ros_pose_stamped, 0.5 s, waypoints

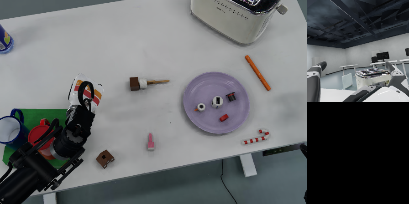R 465 -471 249, 78 35 52, 48 -86 -14, 105, tips -6 68 200, -8 195 211, -16 119 145, -37 124 145, -55 128 144. L 529 135 67, 16 29 -94, 89 -45 1, 17, tips -16 125 183, -11 171 183, 1 134 131, 21 141 129, 39 150 128. Camera 148 9 948, 37 -7 -93, -18 -98 0
right_pose: {position: {x: 0.4648, y: -0.4715, z: 0.2490}, orientation: {x: -0.486, y: -0.063, z: -0.834, w: 0.254}}
right_gripper: {position: 0.1050}
right_thumb: {thumb_x: -0.0057, thumb_y: 0.0677, thumb_z: 0.2005}
right_index: {index_x: -0.0078, index_y: 0.1952, index_z: 0.2105}
right_middle: {middle_x: -0.0161, middle_y: 0.1190, middle_z: 0.1445}
right_ring: {ring_x: -0.0365, ring_y: 0.1235, ring_z: 0.1448}
right_little: {little_x: -0.0549, little_y: 0.1281, little_z: 0.1442}
left_pose: {position: {x: 0.5285, y: 0.1346, z: 0.0667}, orientation: {x: -0.839, y: -0.517, z: -0.146, w: 0.081}}
left_gripper: {position: 0.0166}
left_thumb: {thumb_x: -0.0163, thumb_y: 0.1254, thumb_z: 0.1832}
left_index: {index_x: -0.0106, index_y: 0.1708, index_z: 0.1828}
left_middle: {middle_x: 0.0012, middle_y: 0.1342, middle_z: 0.1311}
left_ring: {ring_x: 0.0207, ring_y: 0.1410, ring_z: 0.1294}
left_little: {little_x: 0.0385, little_y: 0.1498, little_z: 0.1282}

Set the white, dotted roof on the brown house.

left_pose: {position: {x: 0.4135, y: 0.1186, z: 0.0991}, orientation: {x: -0.933, y: -0.316, z: -0.168, w: 0.040}}
left_gripper: {position: 0.0000}
left_thumb: {thumb_x: -0.0163, thumb_y: 0.1253, thumb_z: 0.1832}
